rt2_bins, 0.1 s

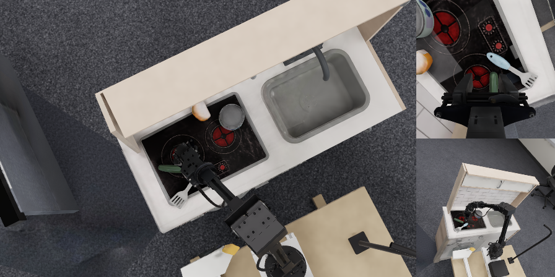R 305 100 124, 1 -1 -100, -89 46 -2, 47. Camera 196 121 1498, 11 -6 -99, -40 -92 1

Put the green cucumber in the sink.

0 128 129 127 128 128 129 45
